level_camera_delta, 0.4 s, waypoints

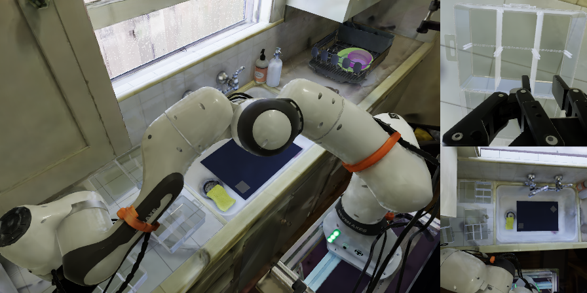R -335 772 248, 4 100 7, -53 7 -85, 31. Camera 868, 0 73 69, 100 0 0

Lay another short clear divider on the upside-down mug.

R567490552501469498530
